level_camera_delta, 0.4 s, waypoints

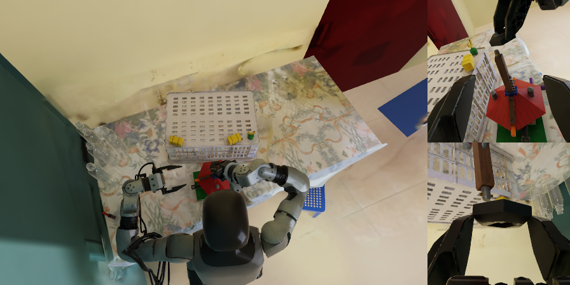R 17 862 313, -49 75 45, -79 -15 -59, 46. L -113 855 272, 94 16 29, 23 29 -93, 60. Camera 1163, 0 90 43, 100 0 0

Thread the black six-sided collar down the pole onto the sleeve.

R498500515514499493454 L500500500500500500501
